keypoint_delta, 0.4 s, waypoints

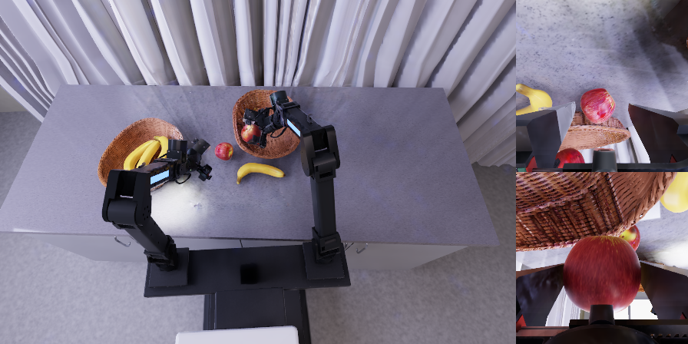R -46 917 659, -69 71 14, -17 3 -99, 73. L -236 953 551, 27 80 54, -78 -14 61, 65. Camera 1052, -2 88 47, 100 2 0

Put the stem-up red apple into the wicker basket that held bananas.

R519569570509450538481445635 L563521516548495501514504459
